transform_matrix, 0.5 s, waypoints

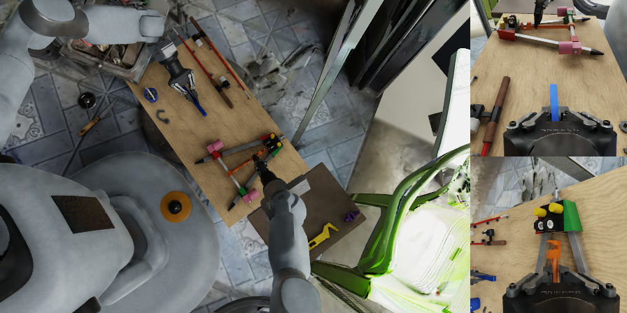R 490 -8 187, 16 69 -70, -2 -71 -70, 9. L 439 263 188, 1 -74 -67, -100 -3 2, 12. Camera 279 -181 1424, 13 17 -98, 81 -58 0
right matrix: 0.987 -0.016 0.161 0.490 -0.125 -0.711 0.692 -0.008 0.103 -0.703 -0.703 0.187; gripper: 0.009
left matrix: 0.039 -0.999 0.009 0.439 -0.674 -0.033 -0.738 0.263 0.738 0.023 -0.674 0.188; gripper: 0.012

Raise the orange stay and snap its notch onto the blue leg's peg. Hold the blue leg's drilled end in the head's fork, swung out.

right matrix: 0.883 0.239 0.403 0.479 -0.123 -0.712 0.691 -0.018 0.452 -0.660 -0.600 0.224; gripper: 0.000
left matrix: 0.305 -0.948 0.088 0.455 -0.702 -0.286 -0.652 0.207 0.644 0.138 -0.753 0.217; gripper: 0.000
